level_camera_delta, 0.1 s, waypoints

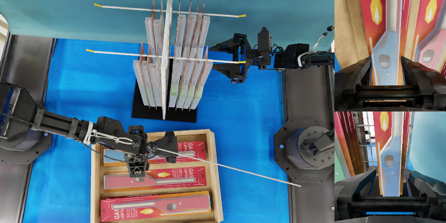R 149 767 388, -100 4 8, 8 0 100, 50. L -87 877 100, -1 100 0, 7 0 -100, 49. Camera 916, 1 96 27, 100 -1 0

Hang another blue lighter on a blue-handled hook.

R500500501500500500501 L500499500500500499451
